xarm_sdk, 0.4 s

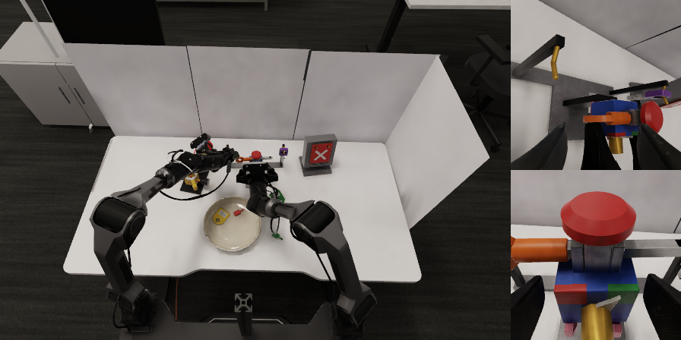R 469 -20 118, 93 8 -37, 9 -100 1, 72. L 454 70 184, 59 -53 -62, 6 -73 68, 49. Camera -153 -35 1028, 55 2 -83, 5 -100 1
right.set_servo_cartesian([469.2, -19.8, 118.3, 178.8, -68.5, 6.3])
right.set_gripper_position(612)
left.set_servo_cartesian([454.4, 70.1, 184.2, 132.1, -23.5, 28.3])
left.set_gripper_position(416)

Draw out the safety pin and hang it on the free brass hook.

right.set_servo_cartesian([471.2, -19.7, 118.4, 179.4, -68.3, 6.2])
right.set_gripper_position(588)
left.set_servo_cartesian([454.5, 70.1, 184.2, 132.2, -23.6, 28.2])
left.set_gripper_position(410)
